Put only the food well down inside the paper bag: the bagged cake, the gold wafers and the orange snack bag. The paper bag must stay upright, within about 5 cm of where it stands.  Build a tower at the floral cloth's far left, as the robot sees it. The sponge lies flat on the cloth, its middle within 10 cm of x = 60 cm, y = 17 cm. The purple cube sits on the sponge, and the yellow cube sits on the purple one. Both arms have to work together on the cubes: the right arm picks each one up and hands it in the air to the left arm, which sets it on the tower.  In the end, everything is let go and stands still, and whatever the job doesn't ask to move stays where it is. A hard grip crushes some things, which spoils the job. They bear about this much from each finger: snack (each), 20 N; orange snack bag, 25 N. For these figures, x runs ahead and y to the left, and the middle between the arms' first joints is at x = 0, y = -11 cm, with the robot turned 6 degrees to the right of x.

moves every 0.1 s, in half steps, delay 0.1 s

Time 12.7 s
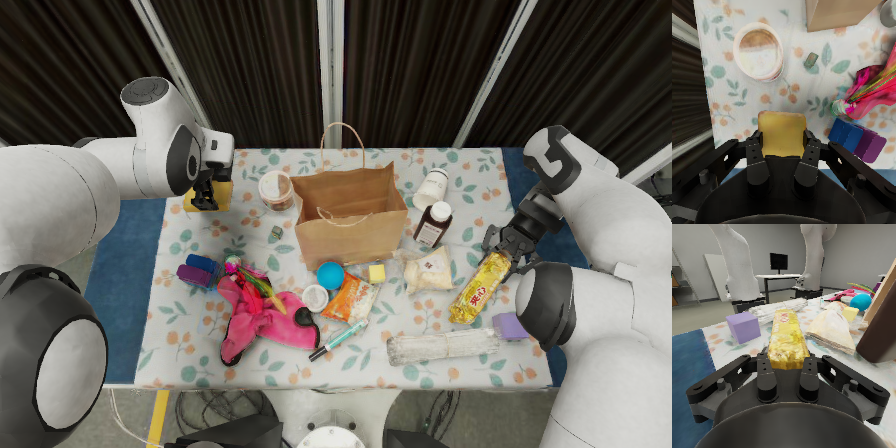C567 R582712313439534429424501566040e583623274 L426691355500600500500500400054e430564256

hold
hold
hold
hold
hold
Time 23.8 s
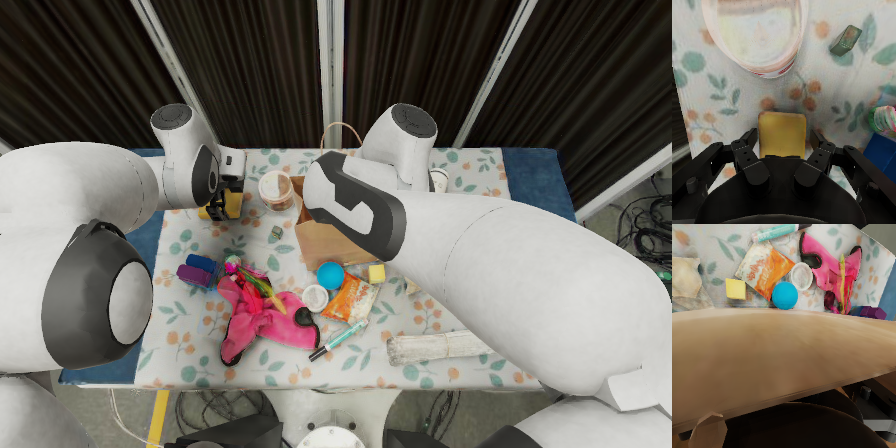C567 R498684337472596499405472485070e542563240 L426711360500600500500500400080e430574269

R535486505508502462500 L499456498
R528450503506502469500 L499450496
R516414497501500479500 L502446493
R505398496498500488500 L502452490
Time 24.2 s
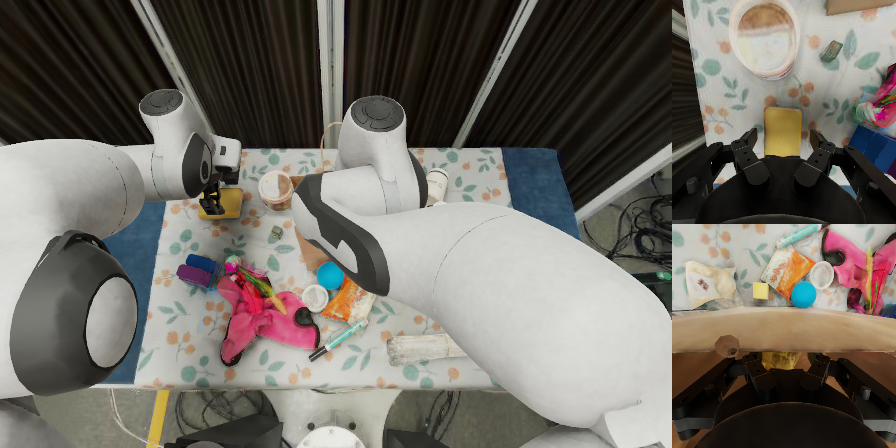C567 R502675338492600503401493485070e541560236 L426700360500600500500500400080e430570264

R502418496498500491500 L501462489
R502440499498500494500 L500470487
R500458500 L501480492
R500446497499500496500 L501478492
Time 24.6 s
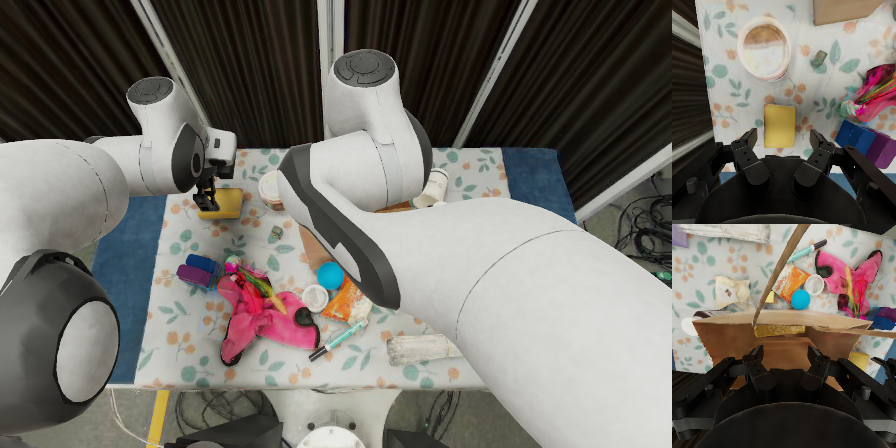C567 R502660338496600501401496485070e542557230 L426693357500600500500500400080e430566258

R503440495 L501478489
R502426496498500494500 L500470484
R502444496 L501476489
R529470491499492496500 L501484492
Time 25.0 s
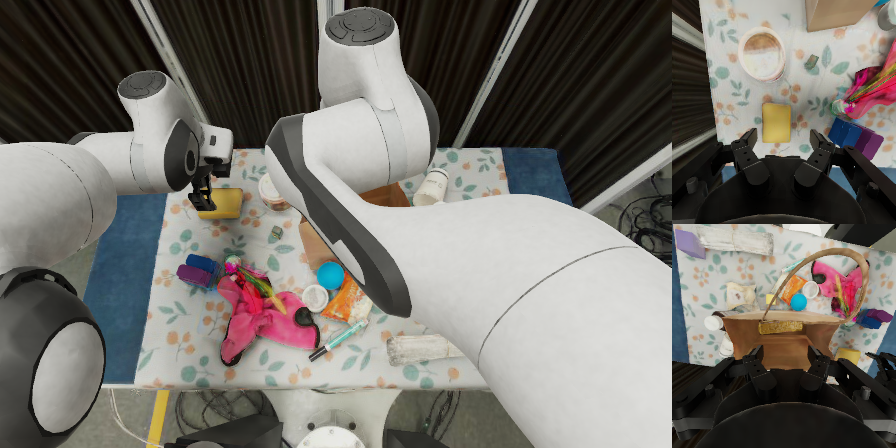C567 R502647337498600500401499484070e544556226 L426687355500600500500500400080e429563254

R555484486500484497500 L501486492
R572474480499482498500 L501480489
R570482478500480500500 L501480489
R563502479500480500500 L502488493
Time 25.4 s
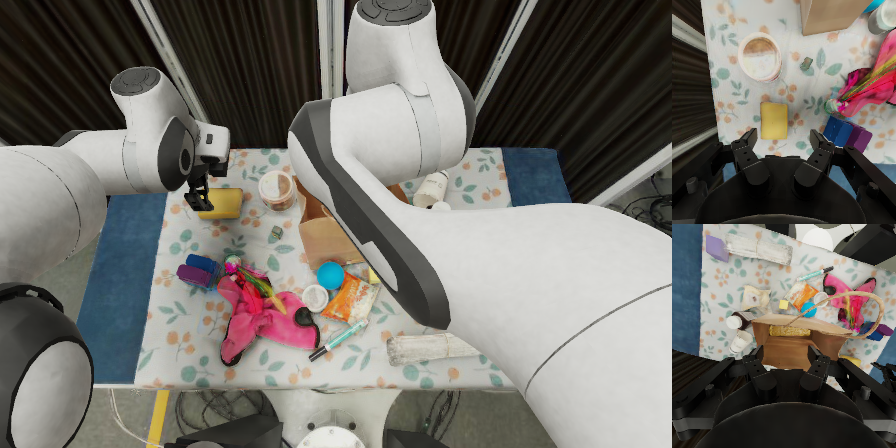C567 R514642334500600500404500471070e546554221 L426684353500600500500500400080e429561251

R569514480500480500500 L502494496
R550506488502486499500 L502494499
R543504480503484500500 L500496500
R547516469502478499500 L500500500
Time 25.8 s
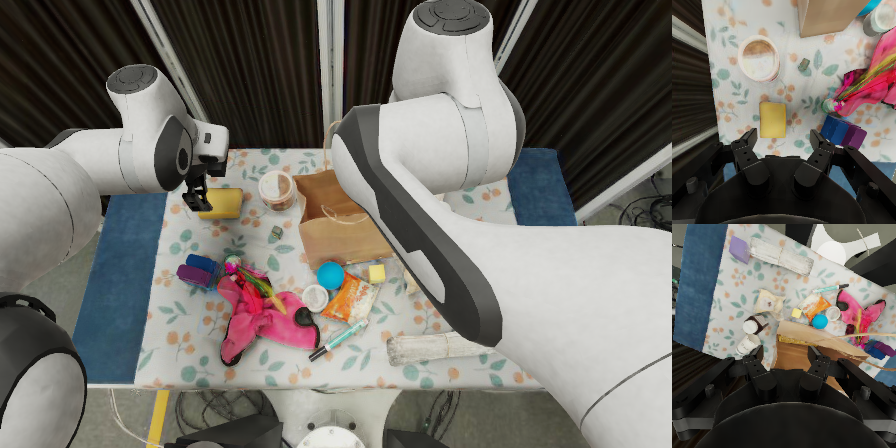C567 R525644331500600499409500458070e549552216 L426683352500600500500500400080e429560250

R565522459500476500500
R545512476501484502500
R526516468503484500500
R522526454502478499500
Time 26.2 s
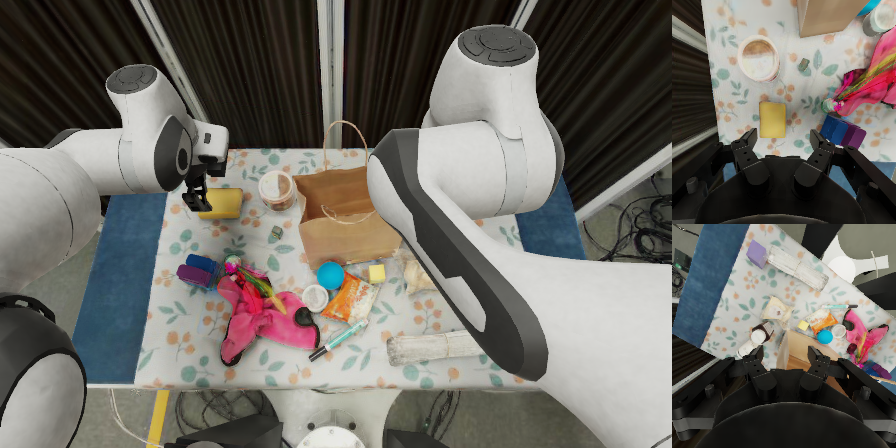C567 R534648325500600499416499445070e552551210 L426683352500600500500500400080e429560250

R536536440502476499500
R528520464503486500500
R523520468501486502500
R523530458500478500500
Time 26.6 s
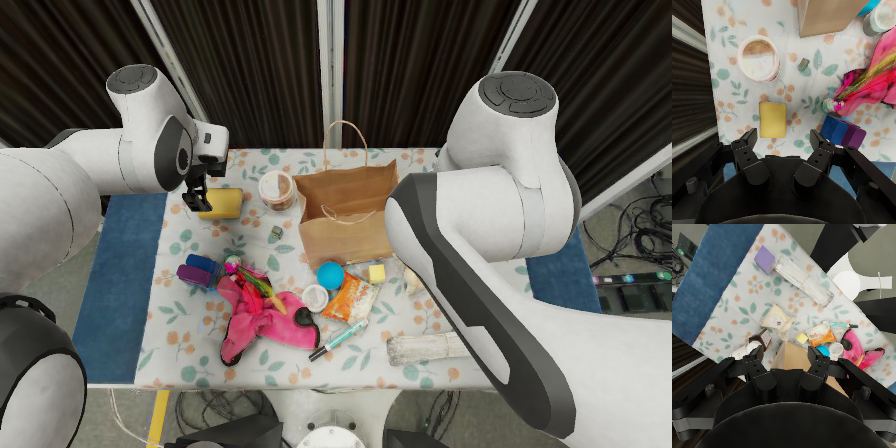C567 R540653316500600499425499434070e554550202 L426683352500600500500500400080e429560250

R533542442502476499500
R524526460503484500500
R526524471503484500500
R534532472500478500500
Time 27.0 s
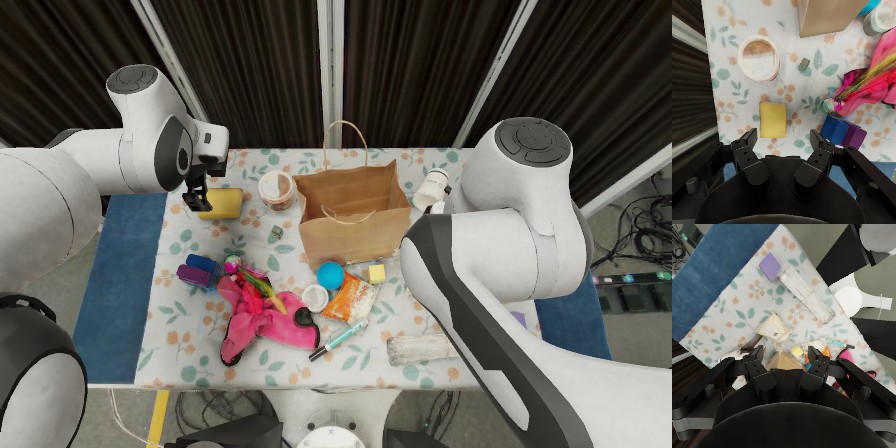C567 R545659307500600500436500424070e556550197 L426683352500600500500500400080e429560250

R545548458500478500500
R531532469503486500500
R532528479503484500500
R539536478502480499500
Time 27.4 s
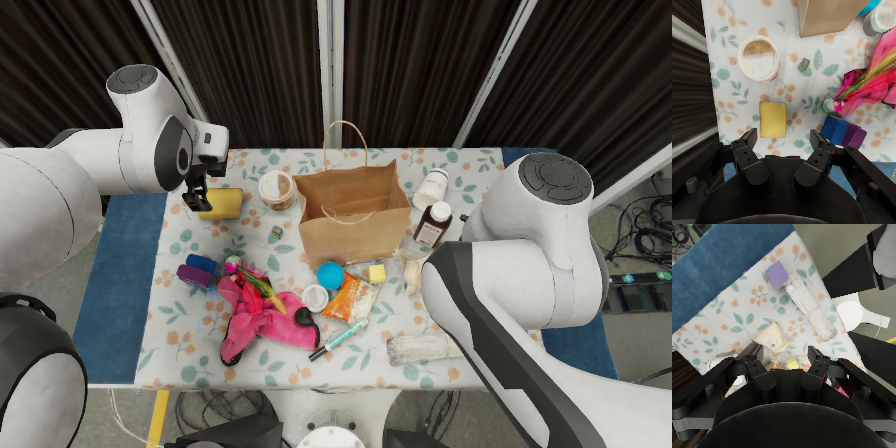C567 R552667301500600500447500415070e557550195 L426683352500600500500500400080e429560250

R552552472500478500500
R537536482502484499500
R533532486502486499500
R540536483502480499500
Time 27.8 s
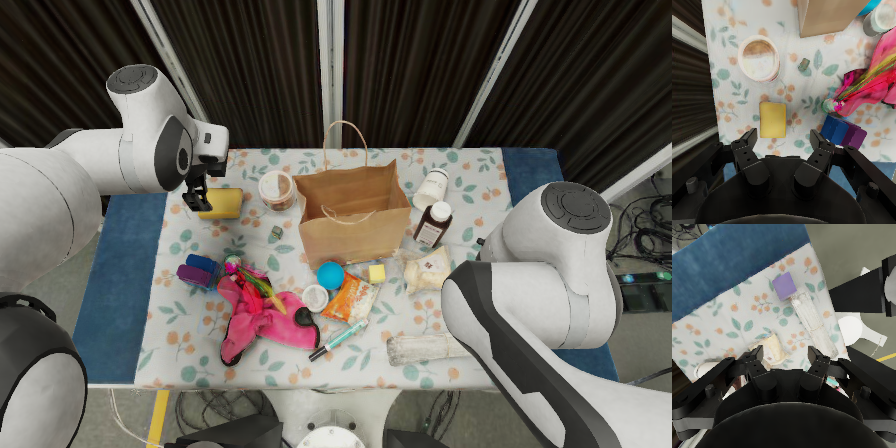C567 R561674297500600500459500409070e558550196 L426683352500600500500500400080e429560250

R554552474501478502500
R539536481501486502500
R531532485500486500500
R537538482502480499500
